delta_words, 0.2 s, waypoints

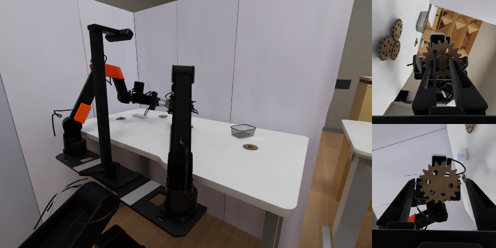R -93 179 1000, -42 12 90, -17 96 -21, 73. L -114 178 1018, 97 12 -21, 17 -95 24, 19. Camera 306, 0 28 96, 100 0 0

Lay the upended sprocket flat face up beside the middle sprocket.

R left 3 up 1 away 2 tipaway 0 close 29 L right 0 tipaway 0 close 19
